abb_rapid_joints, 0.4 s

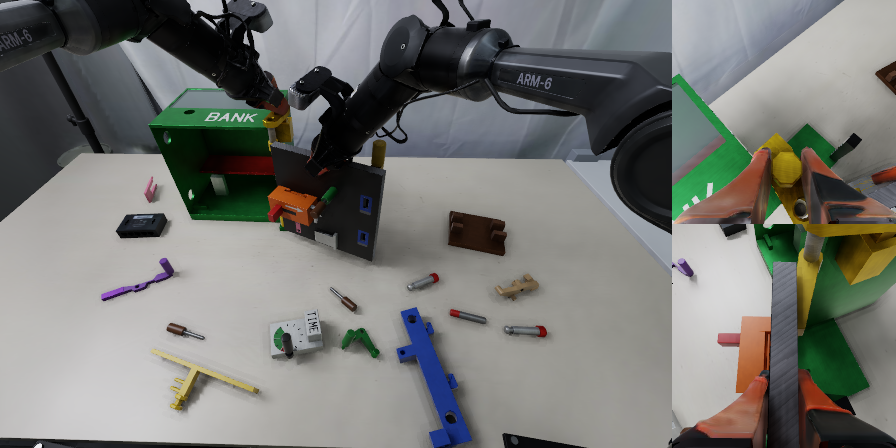R joints 28 115 -100 27 53 -46, 409 18 205, 27 54 -80, 90 -44 0, 16. L joints -7 115 -109 -30 54 44, 493 86 271, 49 -50 -71, -74 -68 -3, 18. Camera -14 -12 481, 72 0 -70, 0 -100 0
T_ROB_R: MoveAbsJ [28.1,114.9,-99.7,26.7,53.2,-45.9], vmax, fine, tool0;
T_ROB_R: g_MoveTo 15.9;
T_ROB_L: MoveAbsJ [-6.5,114.8,-108.7,-30.5,53.9,44.4], vmax, fine, tool0;
T_ROB_L: g_MoveTo 17.8;

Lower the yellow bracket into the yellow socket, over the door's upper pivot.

T_ROB_R: MoveAbsJ [28.3,115.0,-99.8,26.7,53.1,-46.1], vmax, fine, tool0;
T_ROB_R: g_MoveTo 0.0;
T_ROB_L: MoveAbsJ [-6.5,116.1,-106.0,-30.2,55.0,44.0], vmax, fine, tool0;
T_ROB_L: g_MoveTo 0.0;
